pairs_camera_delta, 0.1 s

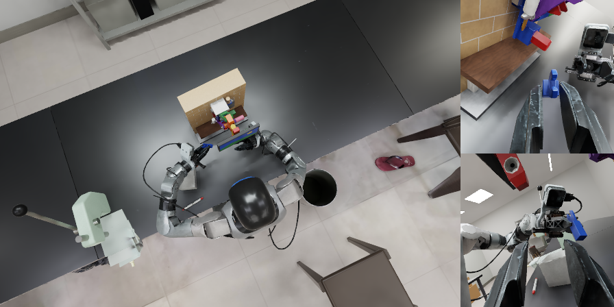R 16 -33 1085, -82 21 -53, -53 -62 57, 31. L -96 -26 1082, 65 -65 39, 74 44 -51, 13. Camera 1189, -1 -22 -98

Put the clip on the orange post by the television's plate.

R: position x=-1 y=+4 z=+1 rotation rx=+0.1 ry=+0.2 rz=-0.8 grip=-1 | L: position x=+33 y=+6 z=-20 rotation rx=+4.9 ry=+7.3 rz=+5.2 grip=-13
